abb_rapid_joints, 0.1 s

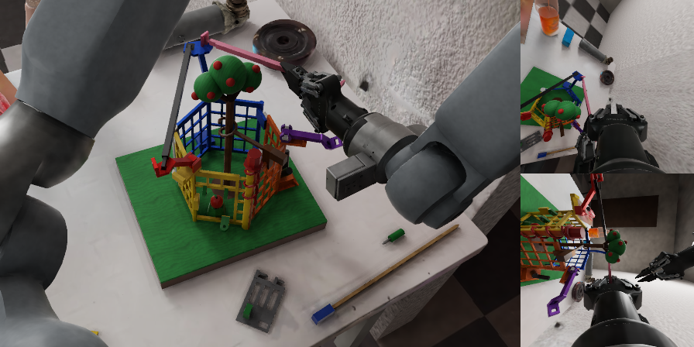R joints 50 75 -130 120 71 -28 74, 583 -117 284, 97 18 -17, 16 9 98, 9. L joints -8 -76 22 -74 -154 10 -77, 646 -122 383, 40 -52 -76, 33 -69 64, 16. Camera 66 184 845, 51 -28 -81, -38 -92 8
T_ROB_R: MoveAbsJ [50.1,74.7,-130.4,120.3,71.5,-28.0,74.3], vmax, fine, tool0;
T_ROB_R: g_MoveTo 8.8;
T_ROB_L: MoveAbsJ [-8.3,-76.1,22.1,-73.9,-153.5,9.8,-77.0], vmax, fine, tool0;
T_ROB_L: g_MoveTo 16.2;

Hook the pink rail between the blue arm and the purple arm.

T_ROB_R: MoveAbsJ [49.8,74.9,-130.2,119.7,71.5,-27.9,74.0], vmax, fine, tool0;
T_ROB_R: g_MoveTo 0.0;
T_ROB_L: g_MoveTo 17.1;
